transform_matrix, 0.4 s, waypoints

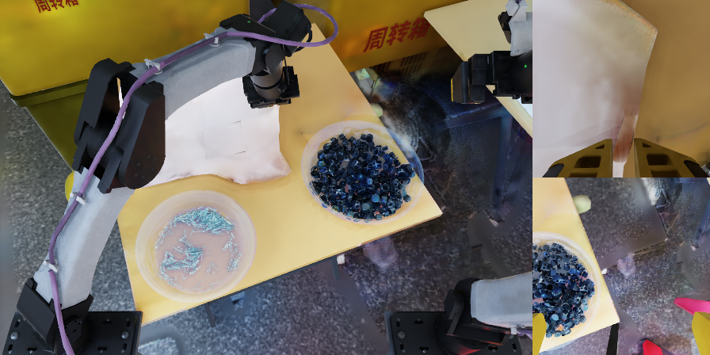R 314 -355 247, 45 0 -89, 0 -100 0, 92. L 448 -24 80, 38 -15 -91, 5 -98 18, 9. Camera -125 4 716, 52 -1 -86, 0 -100 1
right matrix: 0.893 -0.005 0.450 0.314 -0.005 -1.000 0.000 -0.355 0.450 -0.003 -0.893 0.247; gripper: 0.092
left matrix: 0.925 0.049 0.376 0.448 0.114 -0.982 -0.152 -0.024 0.362 0.184 -0.914 0.080; gripper: 0.009

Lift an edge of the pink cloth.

right matrix: 0.892 -0.004 0.452 0.314 -0.005 -1.000 0.001 -0.355 0.452 -0.003 -0.892 0.247; gripper: 0.093
left matrix: 0.926 0.090 0.367 0.443 0.106 -0.994 -0.023 -0.023 0.363 0.060 -0.930 0.041; gripper: 0.000
